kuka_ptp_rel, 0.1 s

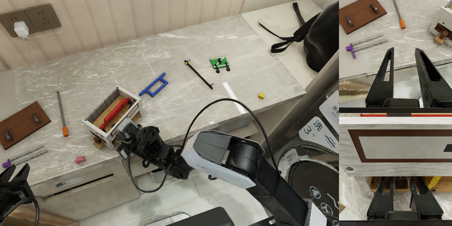R joints 45 139 -68 -58 -8 -1, 432 73 36, 76 59 -27, 61 -79 0, 17. L joints -10 72 -39 -8 0 2, 326 282 191, 85 -15 -50, -18 -98 -1, 28. Camera 81 10 675, 49 -16 -85, -31 -95 0

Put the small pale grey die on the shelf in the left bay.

R: GRIP(32.1)
